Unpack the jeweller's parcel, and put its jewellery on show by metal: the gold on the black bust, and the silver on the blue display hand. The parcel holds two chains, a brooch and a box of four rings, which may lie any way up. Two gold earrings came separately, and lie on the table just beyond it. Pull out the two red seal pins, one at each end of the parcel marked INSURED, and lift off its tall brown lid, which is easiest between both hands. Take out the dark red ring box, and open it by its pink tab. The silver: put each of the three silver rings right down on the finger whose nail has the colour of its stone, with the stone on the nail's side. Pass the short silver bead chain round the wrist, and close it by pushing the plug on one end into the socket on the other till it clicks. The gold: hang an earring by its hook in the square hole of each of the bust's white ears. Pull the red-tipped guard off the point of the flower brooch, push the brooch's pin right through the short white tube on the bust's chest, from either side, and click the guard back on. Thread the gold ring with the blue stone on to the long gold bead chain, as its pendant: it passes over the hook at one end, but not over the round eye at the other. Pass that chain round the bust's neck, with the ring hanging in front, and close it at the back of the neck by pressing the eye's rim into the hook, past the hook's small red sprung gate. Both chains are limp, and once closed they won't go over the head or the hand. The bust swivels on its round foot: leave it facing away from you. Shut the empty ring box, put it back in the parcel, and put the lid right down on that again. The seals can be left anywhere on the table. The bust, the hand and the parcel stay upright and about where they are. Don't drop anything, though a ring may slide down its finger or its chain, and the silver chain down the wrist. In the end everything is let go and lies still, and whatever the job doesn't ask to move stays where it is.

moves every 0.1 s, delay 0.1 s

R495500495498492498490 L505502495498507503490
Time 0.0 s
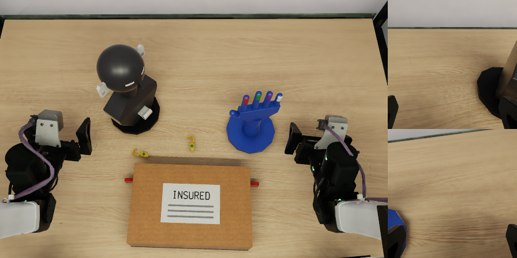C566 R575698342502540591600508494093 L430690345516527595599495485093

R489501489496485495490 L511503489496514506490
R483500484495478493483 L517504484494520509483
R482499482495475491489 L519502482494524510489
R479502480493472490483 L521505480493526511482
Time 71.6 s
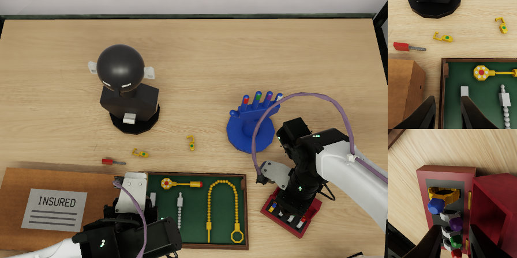C566 R557708294496597474558523578026 L473690298502570571600501496025

R495506503
R495503504
R495503504
R495503504
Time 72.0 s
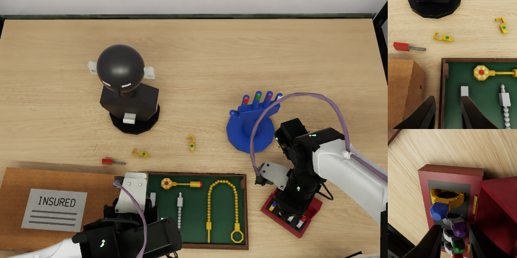C566 R557709294496596473557524578026 L473690298502570571600501496025

R495502504
R495502504
R496501503
R497500503
R498499502
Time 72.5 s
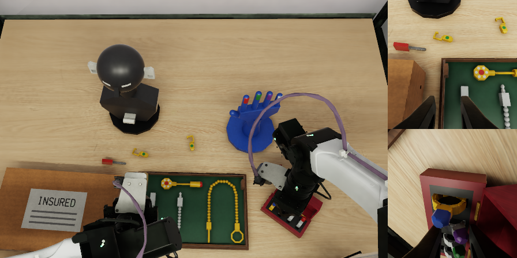C566 R556710294496596473557525579026 L473690298502570571600501496025

R499499502
hold
hold
hold
R500499501500500500474
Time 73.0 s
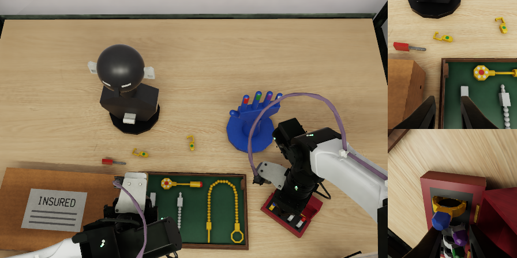C566 R556710294495596473557525579026 L473690298502570571600501496025

R500499500500500500474
R500499499500500500486
R500500499500500500489
R500500499500500500489
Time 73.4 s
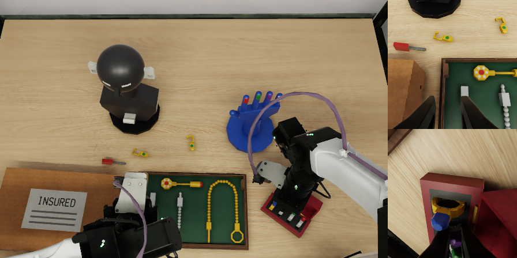C566 R556710295495596474556524579011 L473690298502570571600501496025

R500500499500500500489
R500500499
R500500499
R501500499
R500500499
R500500498
R500489499504501501490
R500477499508501503490
R500463504514503505490
R499454507518505507490
R498457516519509508490
R497462524518512509490
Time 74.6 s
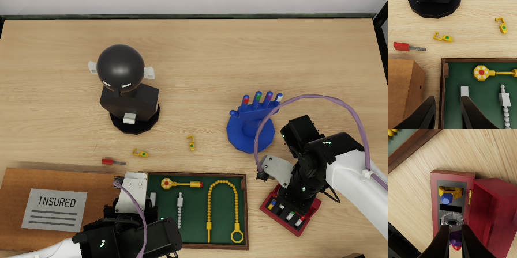C566 R555700297489599490556514582011 L473690298502570571600501496025

R496469530517514510490
R496471534517515511490
R494470537520515512490
R493467541523515513490
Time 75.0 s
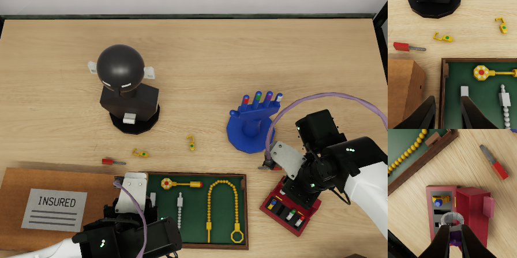C566 R554690304480598509564506577011 L473690298502570571600501496025

R492466543525515513490
R492466543525515513490
R492467542525516514490
R493469541525516514490
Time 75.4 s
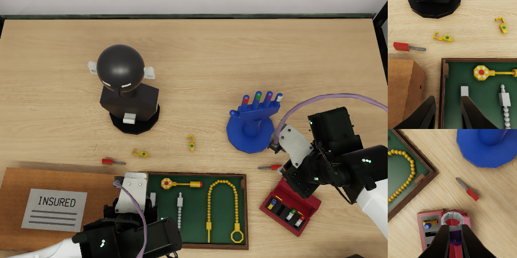C566 R551682313472591532572498569011 L473690298502570571600501496025

R494471538525516514490
R495473537525516514490
R495473535525516513490
R496472535526517513490
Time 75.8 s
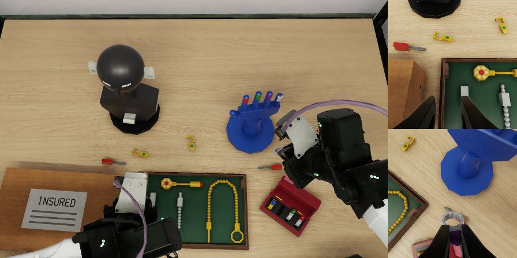C566 R550677319468581549579495561011 L473690298502570571600501496025

R495471533527516513490
R496470532528517514490
R497469531529517514490
R497467530529518514490
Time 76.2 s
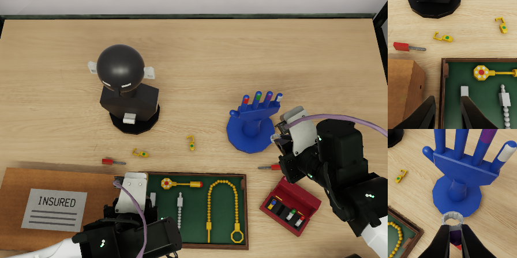C566 R548673324467567567586492550011 L473690298502570571600501496025

R498465528530518515490
R499464526531519516490
R501463524531519516490
R502462522532519517490
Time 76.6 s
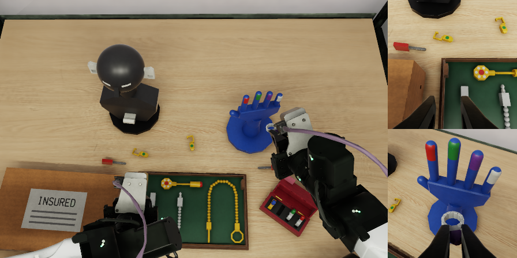C566 R545671328470549582592492539011 L473690298502570571600501496025

R503459521532520517490
R504460519532520518490
R506464515526516515490
R509466511520513513490
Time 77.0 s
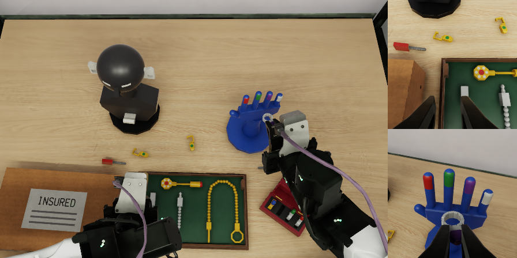C566 R542668332477527594596493525011 L473690298502570571600501496025

R511469508515510511490
R509472505512507509490
R507479503509505507490
R506484503507505506490
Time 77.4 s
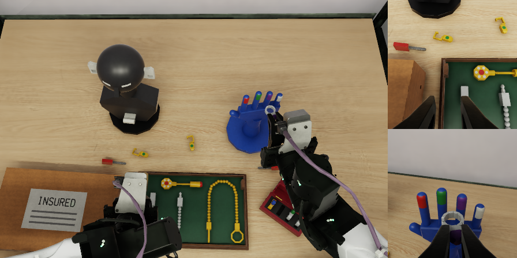C566 R544664334481518597598496520011 L473690298502570571600501496025

R505486502506504505490
R504490501505503504490
R502494500503501502490
R500498500
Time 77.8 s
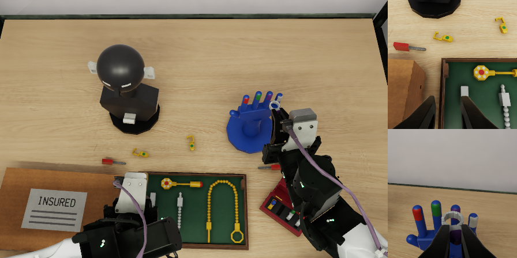C566 R545661335484512598599499516011 L473690298502570571600501496025

hold
hold
hold
hold
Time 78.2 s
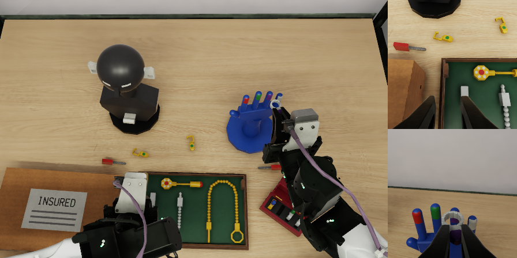C566 R545660335485511598599500516011 L473690298502570571600501496025

hold
R498499508500504499490
R498498514501508499490
R497497517502509499490
R498491518504510500490
R500488516505509501490
R501480515507508503490
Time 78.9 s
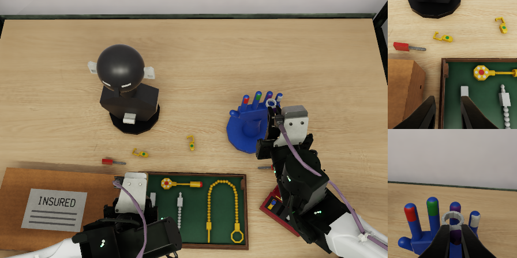C566 R544664339492514599600496509011 L473690298502570571600501496025

R500482514506507502490
R499488512505505502490
R499492511504504501490
R498495510503502501490
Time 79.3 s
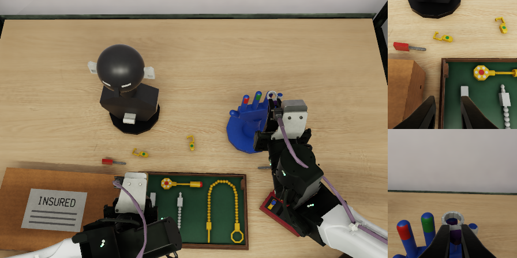C566 R544663342497511599600497504011 L473690298502570571600501496025

R498493508503502501490
R498492507
R499492506
R499492505
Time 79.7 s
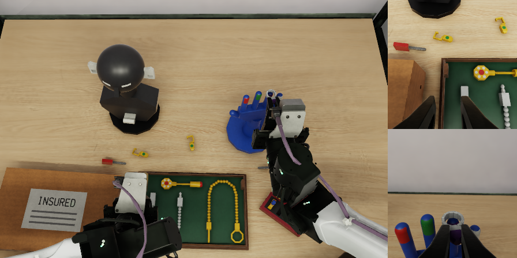C566 R544663342497510599600498503011 L473690298502570571600501496025

R499492505
R499492505
R499493504
R500496502
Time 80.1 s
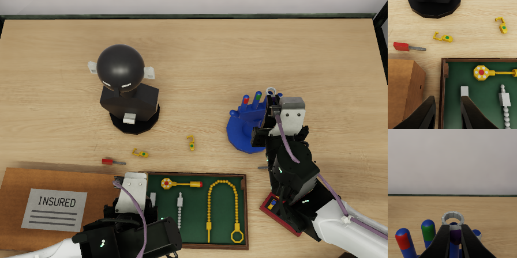C566 R543661343498508600600499502011 L473690298502570571600501496025

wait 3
R501505501498500499490
R501509501497500499490
R501515501495500499490
R500520500493500499490
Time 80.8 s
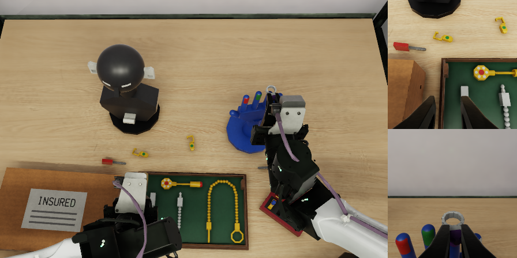C566 R543661344498509600600499502011 L473690298502570571600501496025

R500525500491500499490
R500528499490500500490
R501528499490501500490
R500524499491500500490
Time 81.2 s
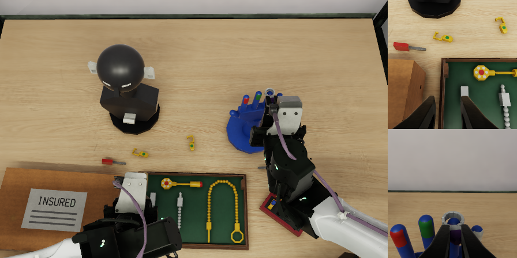C566 R543665344499513599600498501011 L473690298502570571600501496025

R500522498492500500490
R500519498493500501490
R500519498493500501490
R500520499493500501490
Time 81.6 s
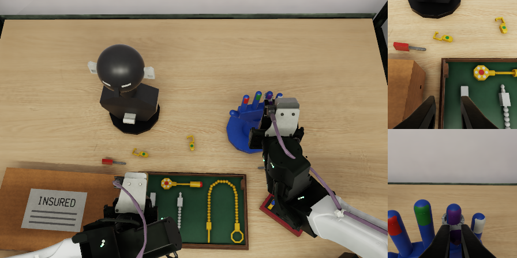C566 R543670344500518598600497501011 L473690298502570571600501496025

R500519498493500500490
R500518498494500501490
R500515498495500501490
R500512498496500501490
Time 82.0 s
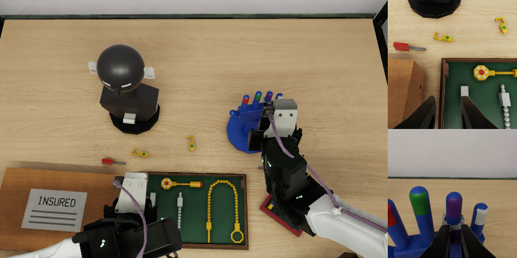C566 R543673344500521598600497500011 L473690298502570571600501496025

R500510498496499501490
R500509498497499501490
R501509498497499501490
R500509498497499501490
R500508498497499500490
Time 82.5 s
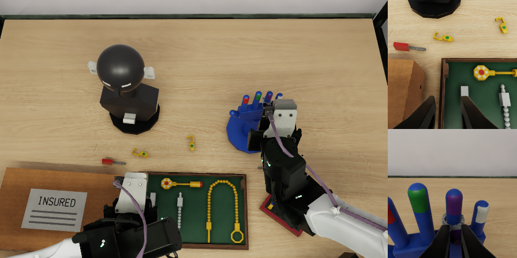C566 R543673344501522598600498500011 L473690298502570571600501496025

R500508498497499500490
R500507498
R500506498
R501505498
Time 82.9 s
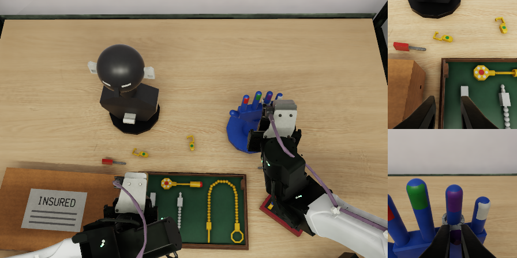C566 R543674344500523597600498500011 L473690298502570571600501496025

R501504499
R501503499
R500503499
R500502499
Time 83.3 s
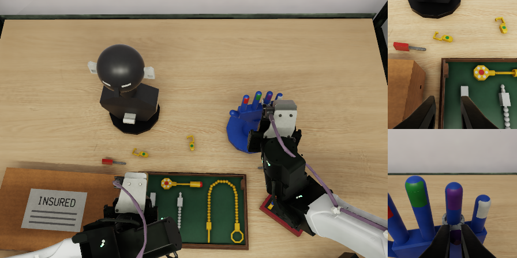C566 R543675344500524597600498501011 L473690298502570571600501496025

R500502499
R500502499
R500502499
R500502499
R500502499
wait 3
R501501500500500499514
R501501500500500499512
